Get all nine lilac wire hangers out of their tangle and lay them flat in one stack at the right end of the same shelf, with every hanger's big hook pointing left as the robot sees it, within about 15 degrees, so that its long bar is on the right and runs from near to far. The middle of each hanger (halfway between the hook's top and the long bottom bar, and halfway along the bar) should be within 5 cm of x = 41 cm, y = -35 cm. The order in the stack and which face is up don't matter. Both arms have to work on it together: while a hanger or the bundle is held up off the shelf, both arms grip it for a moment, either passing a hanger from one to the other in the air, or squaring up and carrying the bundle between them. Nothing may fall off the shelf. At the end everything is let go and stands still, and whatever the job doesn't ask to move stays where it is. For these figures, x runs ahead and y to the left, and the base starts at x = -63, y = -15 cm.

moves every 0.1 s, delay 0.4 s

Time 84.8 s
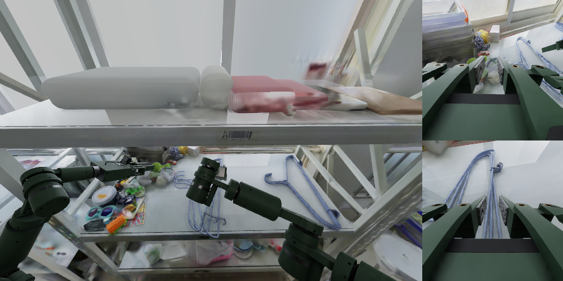C534 R510645378510581558598500483025e562601295 L429620374540557572587500451025e367630274 E500534

R500509499500500500511
R500513499
R500515500
R500515500
R500511499
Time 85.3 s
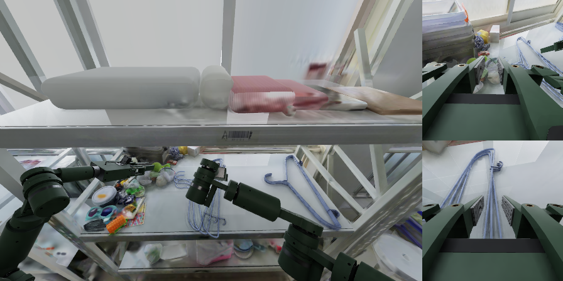C534 R509647378511581558598500482037e562602295 L429620374540557572587500451025e367630274 E500534

R501508499
R501504500
R500502500
hold
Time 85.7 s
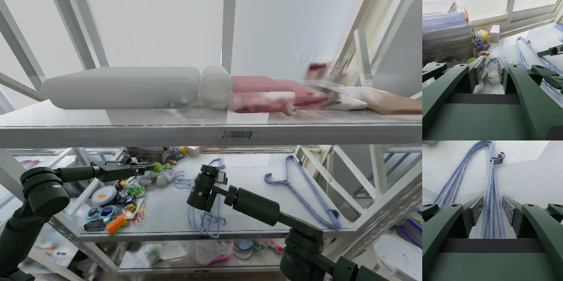C534 R509652378511581558598500482037e563604293 L429620374540557572587500451025e367630274 E500534

hold
hold
hold
R500500500500500500475
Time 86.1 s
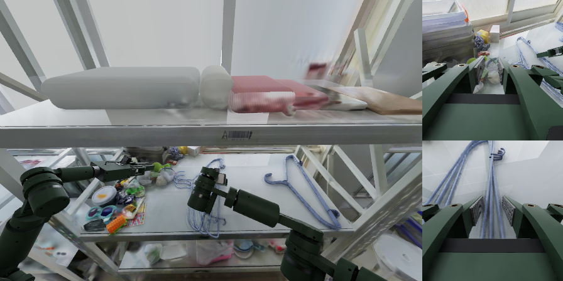C534 R509654378511581558598500482037e563605293 L429620374540557572587500451025e367630274 E500534

R500500500500500500475
R500500500500500500483
hold
R500500500500500500505
hold
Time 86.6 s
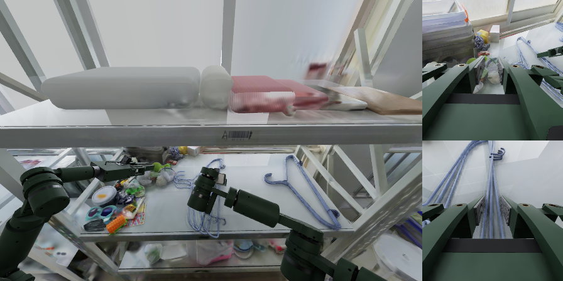C534 R509654378511581558598500482020e563605293 L429620374540557572587500451025e367630274 E500534

hold
hold
hold
hold
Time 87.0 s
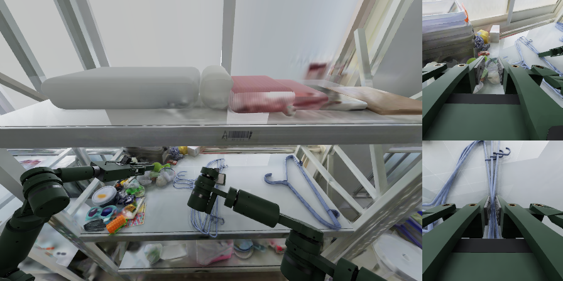C534 R509654378511581558598500482011e563605293 L429620374540557572587500451025e367630274 E500534

R500501500
R500502500
hold
hold
hold
hold
R500500500500500500489
R500500500500500500489
R500501500500500500495
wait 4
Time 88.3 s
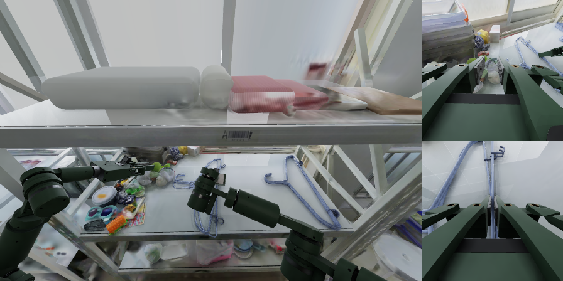C534 R509654378511581558598500482004e563605293 L429620374540557572587500451025e367630274 E500534

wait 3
R501499500
R501497500
R504492500
R506487500
R507485501
R508484501
R506487501
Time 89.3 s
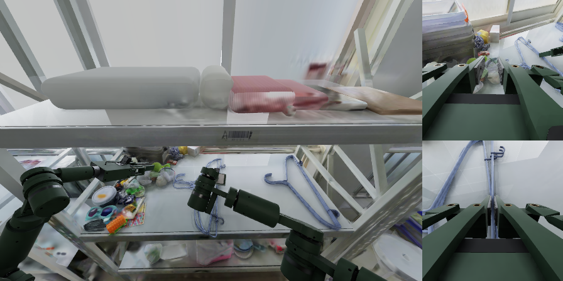C534 R510654378511581558598500482004e563605293 L429620374540557572587500451025e367630274 E500534

R505491500
R503495500
hold
hold
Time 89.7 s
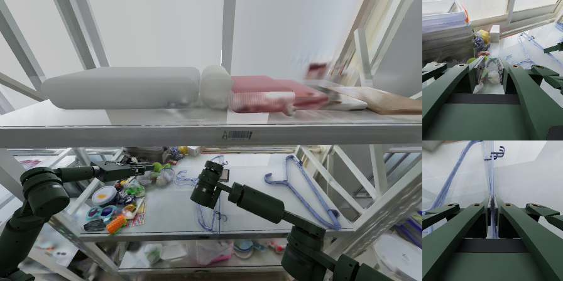C534 R513648378511581558598500482004e565604295 L429620374540557572587500451025e367630274 E500534

hold
R507499501
R515500501499499500496
R529500501
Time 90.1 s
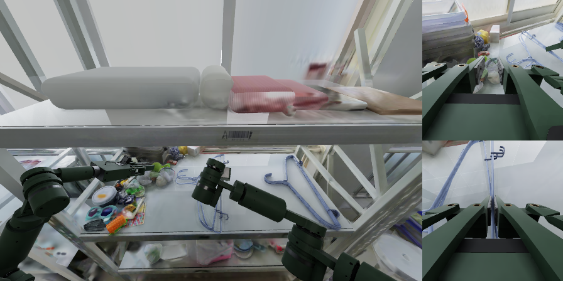C534 R514646378511581558598500482004e566605296 L429620374540557572587500451025e367630274 E500534

R541500502500499500496
R552501502500498500496
R560501502
R562500503500499500496e541524492
R561500503500498500496e540522490
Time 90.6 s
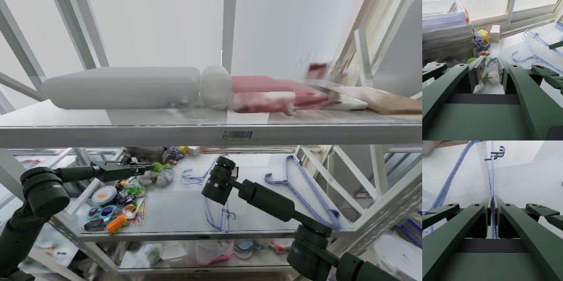C534 R523645378510581557599500483004e574608297 L429620374540557572587500451025e367630274 E500534

R559502502
R561501502500499500496
R562500502500498500496
R561500502
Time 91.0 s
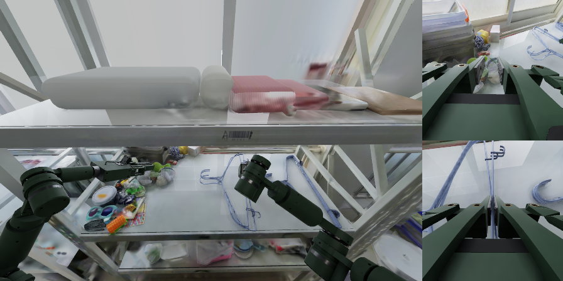C534 R548645380508581558599499486004e592617296 L429620374540557572587500451025e367630274 E500534

R562500502500499500496
R562500502500498500496
R561500502
R561500502500499500496e533502482
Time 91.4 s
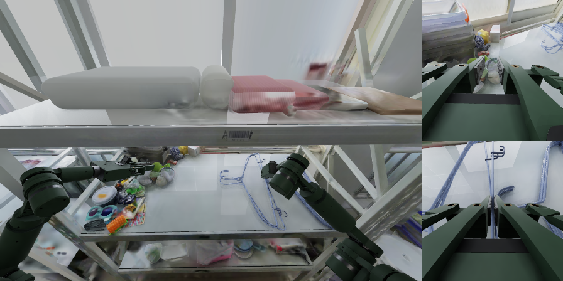C534 R575645381507581558599500489004e611622292 L429620374540557572587500451025e367630274 E500534

R561500502500498500496e533500481
R561500501
R555502501500499499496
R546504501
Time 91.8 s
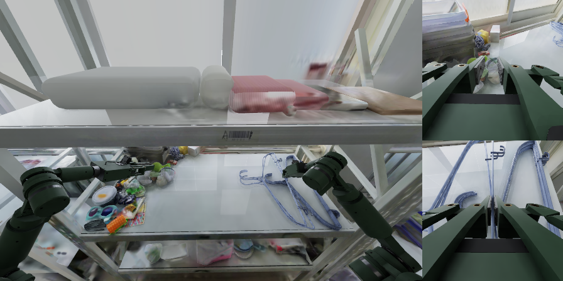C534 R598645382505581558600500492004e627624286 L429620374540557572587500451025e367630274 E500534

R531505501e527490486
R520506500500500500496e525489487
R511505499
R503504499
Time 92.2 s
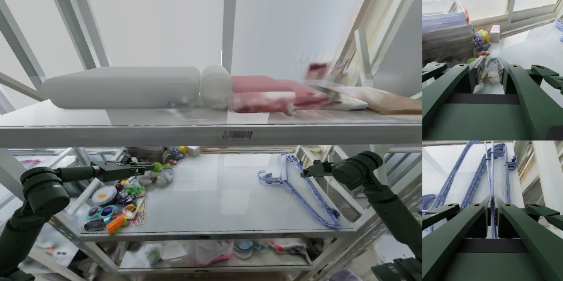C534 R625645383504581558600499495004e641622278 L429620374540557572587500451025e367630274 E500534

R500503500
Re507496497
Re507495498
hold
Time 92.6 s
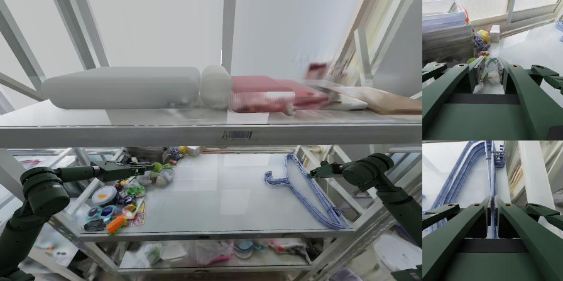C534 R632648383504581558600499495004e649619274 L429620374540557572587500451025e367630274 E500534

hold
hold
hold
hold
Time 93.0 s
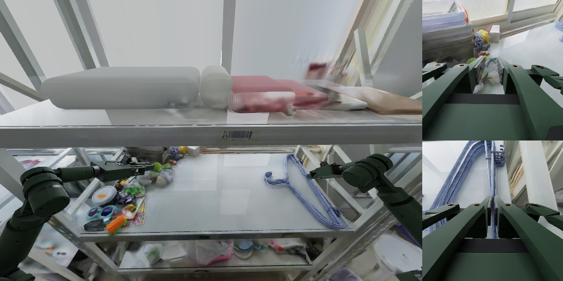C534 R632648383504581558600499495004e650619273 L429620374540557572587500451025e367630274 E500534

R500500500500500500520
R500499500500500500520
R500499500500500500518
R500500500500500500505
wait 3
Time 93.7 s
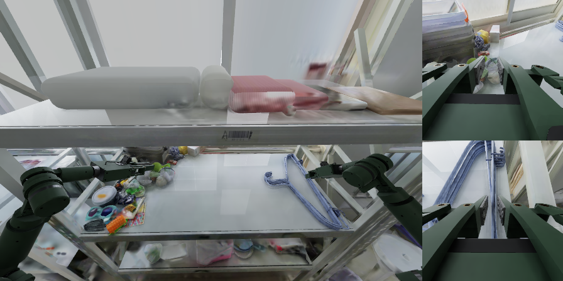C534 R632648383504581558600499495021e650618274 L429620374540557572587500451025e367630274 E500534

R500499500
R500498500
R499493498501499500500
R497489495e511491498
R489484487502498501500e513491494
R484478481503497500500
R475478472505495500500
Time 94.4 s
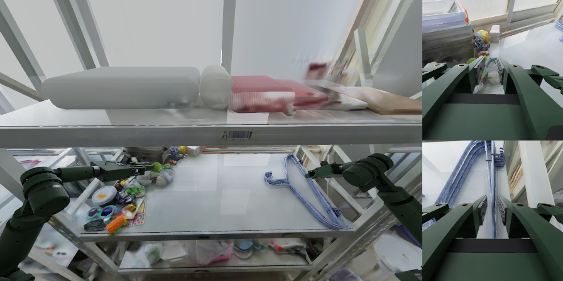C534 R632648383504581558600499495022e650618274 L429620374540557572587500451025e367630274 E500534

R467478466507494501500
R464479462507494501500
R464479462507494501500
R464480462507493500500
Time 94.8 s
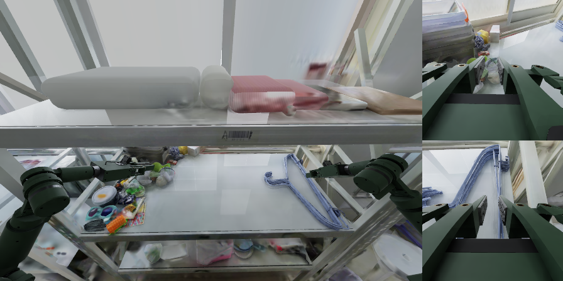C534 R626639376500579562600500499022e654616271 L429620374540557572587500451025e367630274 E500534

R463479461507493500500
R468482466505495501500
R471484471505495501500
R480489481504496500500
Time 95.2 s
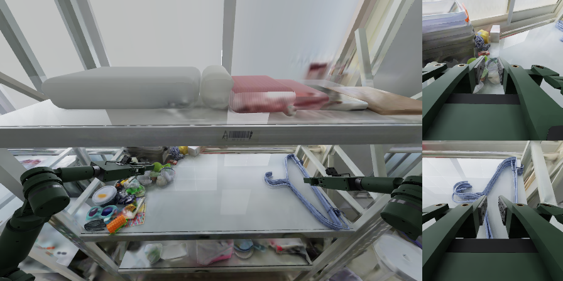C534 R611630360493571570600501509022e656620263 L429620374540557572587500451025e367630274 E500534

R488494488502497500500
R494496494
R498499498e495504501
Re495504501
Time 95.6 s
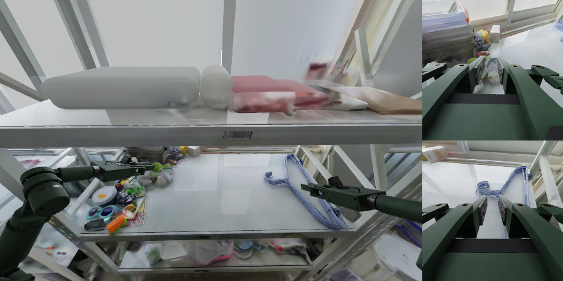C534 R598622346487565575599500517022e654622262 L429620374540557572587500451025e367630274 E500534

hold
hold
hold
hold
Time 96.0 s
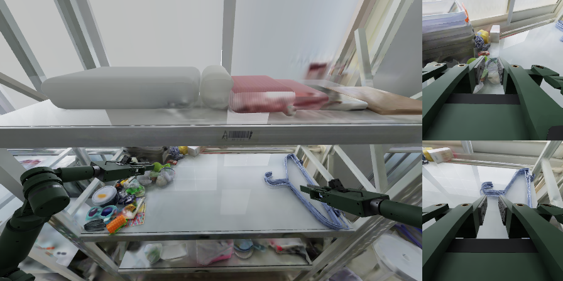C534 R596621343486564575598500518022e653622263 L429620374540557572587500451025e367630274 E500534

hold
hold
hold
hold
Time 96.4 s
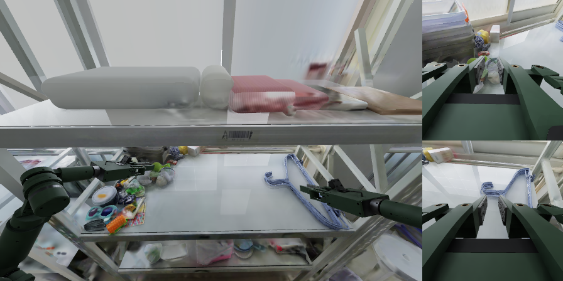C534 R596621343486564575598500519022e653623263 L429620374540557572587500451025e367630274 E500534

hold
hold
hold
hold
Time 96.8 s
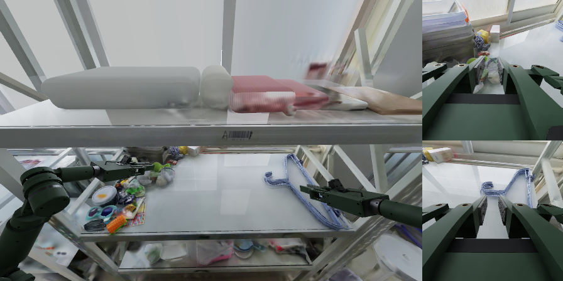C534 R596621343486564575598500519022e653623263 L429620374540557572587500451025e367630274 E500534

hold
hold
hold
hold
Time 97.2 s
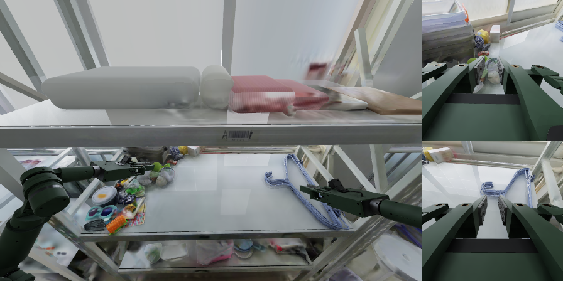C534 R596621343486564575598500519022e653623263 L429620374540557572587500451025e367630274 E500534

done
